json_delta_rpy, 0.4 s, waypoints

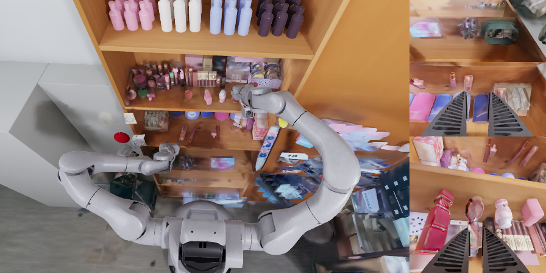R 650 -131 457, 75 14 -65, -19 98 -1, 24. L 527 194 123, 71 0 -70, 0 100 0, 44. Camera -119 4 1270, 52 1 -85, 4 -100 2

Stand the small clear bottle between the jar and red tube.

{"right": {"position": {"x": 0.8, "y": -0.9, "z": -2.0}, "rotation": {"roll": 0.0, "pitch": -0.2, "yaw": 0.3}, "grip": 0.37}, "left": {"position": {"x": 0.1, "y": 0.0, "z": 0.1}, "grip": 0.37}}
